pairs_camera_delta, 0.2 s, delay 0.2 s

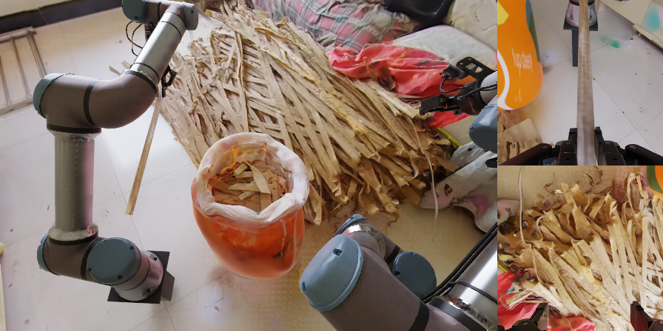R 503 -146 721, -1 3 100, -100 -1 -1, 88. L -341 -277 1043, -5 93 36, -100 -4 -3, 21. Camera 1265, 2 -53 -85

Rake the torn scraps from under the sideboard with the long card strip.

L: position x=-123 y=+49 z=+153 rotation rx=-1.7 ry=+4.6 rz=+10.7 grip=-21
